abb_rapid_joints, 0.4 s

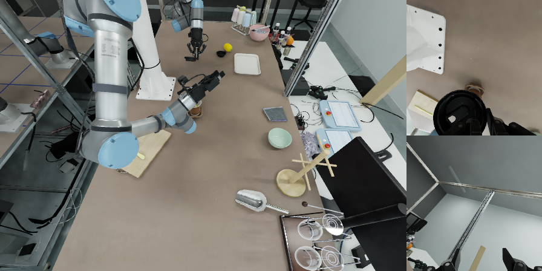R joints 30 -93 100 49 55 334, 452 -387 435, 73 55 41, 32 -80 50, 75. L joints -27 -115 -118 -116 -115 -192, 306 41 242, 1 -57 -82, 96 24 -16, 17. Camera 413 -1070 914, -3 57 -82, 100 6 1
T_ROB_R: MoveAbsJ [30.4,-92.9,100.4,48.6,55.3,334.1], vmax, fine, tool0;
T_ROB_R: g_MoveTo 74.8;
T_ROB_L: MoveAbsJ [-26.6,-115.0,-118.3,-116.2,-114.5,-191.9], vmax, fine, tool0;
T_ROB_L: g_MoveTo 16.8;

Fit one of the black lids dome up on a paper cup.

T_ROB_R: g_MoveTo 74.1;
T_ROB_L: MoveAbsJ [-27.5,-116.2,-122.6,-137.3,-120.0,-214.0], vmax, fine, tool0;
T_ROB_L: g_MoveTo 0.0;
